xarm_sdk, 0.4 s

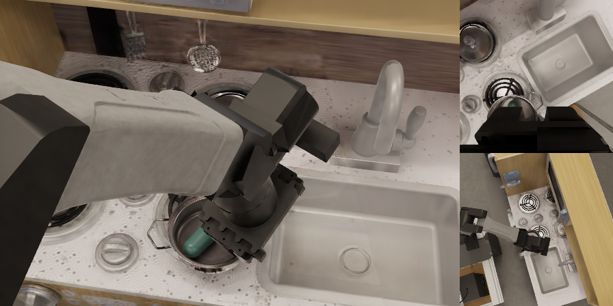R 294 -167 54, 28 -16 -95, -49 -87 0, 8. Camera 2 -198 645, 59 9 -80, 15 -99 0
arm.set_servo_cartesian([293.8, -166.8, 53.6, 179.7, -18.8, -29.3])
arm.set_gripper_position(91)

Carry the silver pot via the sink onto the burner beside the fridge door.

arm.set_servo_cartesian([286.1, -248.0, 94.7, 179.3, -20.4, -32.6])
arm.set_gripper_position(0)
